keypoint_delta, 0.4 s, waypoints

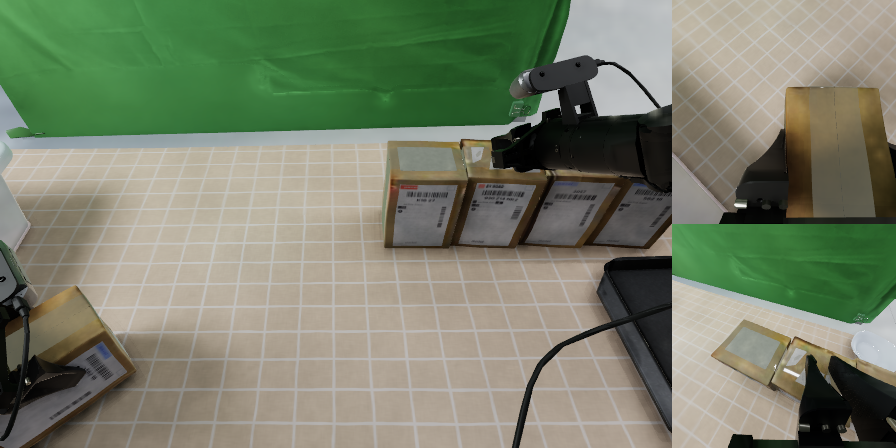R 221 345 448, -30 56 77, 93 -1 37, 22. L -323 436 208, 36 87 34, 69 0 -73, 80. Camera 519, -2 75 67, 100 2 0

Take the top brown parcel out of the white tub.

R500500500504500502496500498 L500502501491498515514499489
